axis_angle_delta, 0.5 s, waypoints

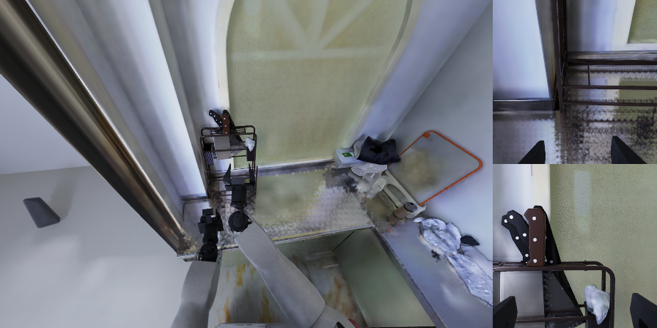R 625 86 434, 94 0 34, 0 -100 0, 72. L 563 224 186, 96 13 -26, 13 -99 -1, 41. Base. Camera 158 60 938, 69 0 -72, 0 -100 0

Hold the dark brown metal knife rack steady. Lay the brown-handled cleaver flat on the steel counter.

right position: 0.0 0.0 0.0; rotation: -0.33 0.66 0.67 0.1; gripper: 7.1
left position: 0.0 0.0 0.0; rotation: 0.76 -0.61 -0.23 0.3; gripper: 4.1
base: 2.4 -0.5 1.2
